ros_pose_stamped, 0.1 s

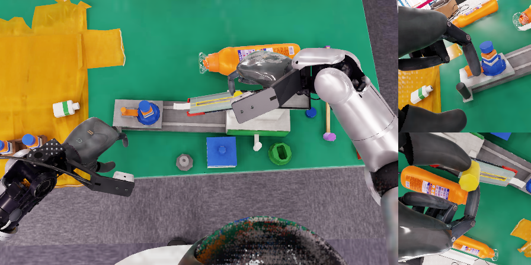R 404 -78 262, -30 40 -87, 74 67 6, 16, tips 27 129 103, 34 122 150, 23 95 76, -2 102 77, -25 106 74. L 308 205 139, -4 -23 -97, -85 52 -9, 45, tips 48 -119 121, 48 -137 149, 20 -97 66, 0 -104 68, -17 -108 66. Camera 145 9 985, 24 0 -97, -1 -100 0
right_pose: {position: {x: 0.4037, y: -0.0784, z: 0.2619}, orientation: {x: -0.387, y: -0.885, z: -0.130, w: 0.224}}
right_gripper: {position: 0.0162}
right_thumb: {thumb_x: 0.0268, thumb_y: 0.1285, thumb_z: 0.1027}
right_index: {index_x: 0.0337, index_y: 0.1221, index_z: 0.1496}
right_middle: {middle_x: 0.0227, middle_y: 0.0954, middle_z: 0.0758}
right_ring: {ring_x: -0.0024, ring_y: 0.1016, ring_z: 0.0774}
right_little: {little_x: -0.0248, little_y: 0.1056, little_z: 0.0740}
left_pose: {position: {x: 0.3076, y: 0.2047, z: 0.1385}, orientation: {x: 0.481, y: -0.869, z: 0.090, w: 0.072}}
left_gripper: {position: 0.0451}
left_thumb: {thumb_x: 0.0482, thumb_y: -0.1189, thumb_z: 0.1211}
left_index: {index_x: 0.0485, index_y: -0.1370, index_z: 0.1488}
left_middle: {middle_x: 0.0203, middle_y: -0.0974, middle_z: 0.0660}
left_ring: {ring_x: 0.0002, ring_y: -0.1043, ring_z: 0.0676}
left_little: {little_x: -0.0165, little_y: -0.1083, little_z: 0.0657}

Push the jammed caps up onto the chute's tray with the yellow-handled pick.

right_pose: {position: {x: 0.3712, y: -0.0367, z: 0.2215}, orientation: {x: -0.383, y: -0.885, z: -0.130, w: 0.231}}
right_gripper: {position: 0.0116}
right_thumb: {thumb_x: 0.0268, thumb_y: 0.1284, thumb_z: 0.1030}
right_index: {index_x: 0.0337, index_y: 0.1220, index_z: 0.1495}
left_pose: {position: {x: 0.3078, y: 0.2045, z: 0.1384}, orientation: {x: 0.481, y: -0.869, z: 0.090, w: 0.071}}
left_gripper: {position: 0.0504}
left_thumb: {thumb_x: 0.0480, thumb_y: -0.1195, thumb_z: 0.1203}
left_index: {index_x: 0.0484, index_y: -0.1368, index_z: 0.1487}
